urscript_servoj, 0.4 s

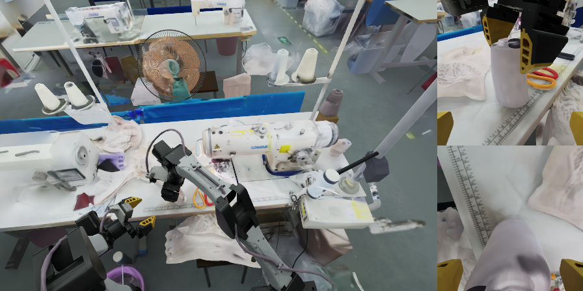R joints 41 142 139 -73 -7 -33, 387 135 102, 10 24 -97, 97 -26 3, 76. L joints 33 96 27 19 81 48, 303 234 107, 63 -77 -12, -77 -63 2, 90. Camera -52 -22 871, 64 -4 -77, -8 -100 -2
servoj([0.7160, 2.4764, 2.4211, -1.2821, -0.1147, -0.5818]) # right
rq_move(49) # right
servoj([0.5754, 1.6673, 0.4669, 0.3338, 1.4154, 0.8369]) # left
rq_move(12) # left

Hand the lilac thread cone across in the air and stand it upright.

servoj([0.7159, 2.4782, 2.4254, -1.2855, -0.1145, -0.5817]) # right
rq_move(158) # right
